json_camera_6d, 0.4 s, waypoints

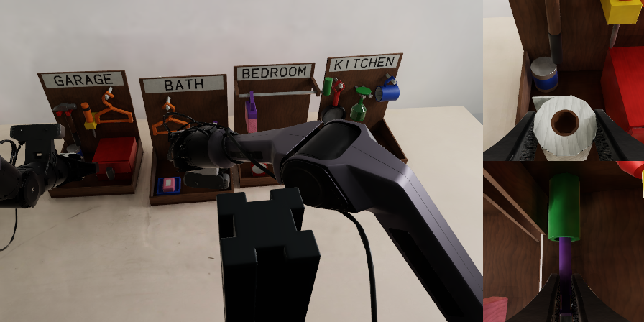R -59 -56 801, 12 -18 98, -99 -7 11, 8. L -371 3 775, -7 -19 98, 100 -5 6, 42. Camera 579, 0 -76 -65
{"right": {"position": [-0.059, -0.056, 0.801], "rotation": [-0.052, 0.980, 0.190, -0.992, -0.073, 0.107], "gripper": 0.008}, "left": {"position": [-0.371, 0.003, 0.775], "rotation": [-0.041, -0.981, -0.191, 0.997, -0.054, 0.060], "gripper": 0.042}}

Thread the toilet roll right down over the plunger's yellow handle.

{"right": {"position": [-0.058, -0.048, 0.809], "rotation": [-0.055, 0.979, 0.197, -0.991, -0.077, 0.106], "gripper": 0.000}, "left": {"position": [-0.371, 0.003, 0.775], "rotation": [-0.041, -0.982, -0.186, 0.997, -0.053, 0.060], "gripper": 0.030}}
